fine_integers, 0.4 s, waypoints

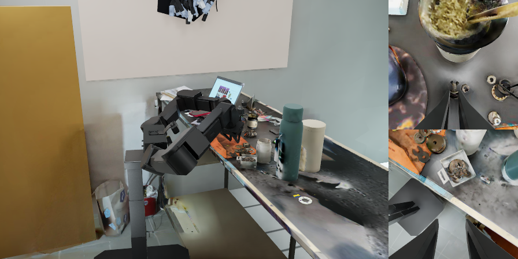R 451 -277 164, 30 30 -90, 70 -71 0, 36. L 629 302 28, 56 7 -83, 12 -99 0, 11. Base. Camera 78 -1732 756, 13 93 -34, 99 -13 0
45095,-27730,16428,-26912,-11026,-6066,3630,62888,30240,2780,-29599,-1829,-9149,1093,0,0,0

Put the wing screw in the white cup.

45112,-27745,16453,-26914,-11023,-6074,3611,60862,26849,5359,-30002,-426,-9253,422,0,0,2
